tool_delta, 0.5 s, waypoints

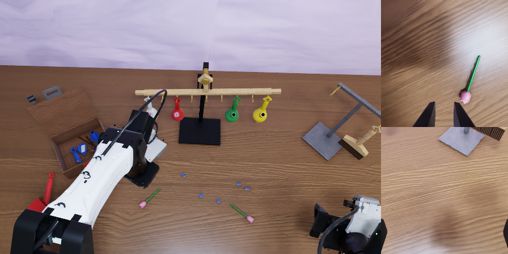R 360 665 131, 16 63 76, 98 0 -21, 96. L -125 750 248, -1 100 6, 85 4 -52, 18. Camera 849, 2 88 47, 100 -2 0

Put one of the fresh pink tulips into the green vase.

R500500500500500500500 L495538509494495525500
